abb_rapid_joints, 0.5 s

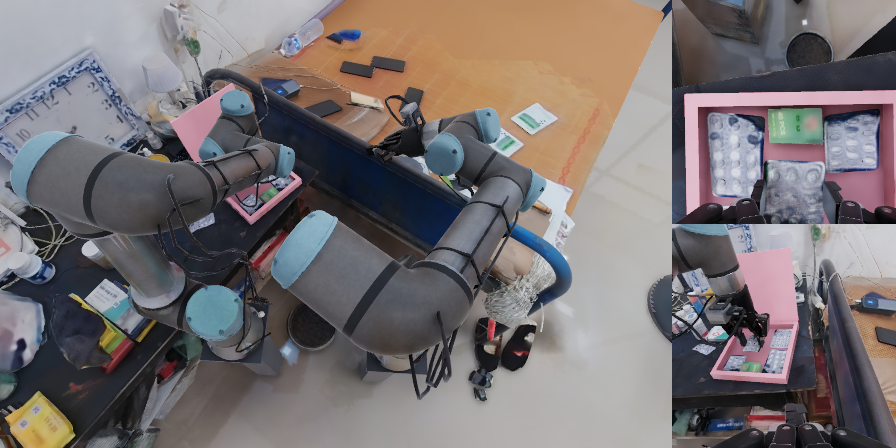R joints 55 -106 122 -89 -42 81, 438 -120 267, 26 72 -65, 86 -47 -18, 1. L joints 74 -82 123 -131 -90 -63, 474 225 67, 0 0 -100, -74 67 0, 51. Camera -196 -50 1042, 47 1 -88, 6 -100 2
T_ROB_R: MoveAbsJ [55.1,-105.9,122.1,-89.1,-42.3,81.2], vmax, fine, tool0;
T_ROB_R: g_MoveTo 0.7;
T_ROB_L: MoveAbsJ [74.2,-82.3,122.9,-130.7,-90.0,-63.1], vmax, fine, tool0;
T_ROB_L: g_MoveTo 50.6;

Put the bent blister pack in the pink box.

T_ROB_R: g_MoveTo 0.3;
T_ROB_L: MoveAbsJ [74.0,-81.1,123.5,-132.4,-90.0,-63.4], vmax, fine, tool0;
T_ROB_L: g_MoveTo 10.6;
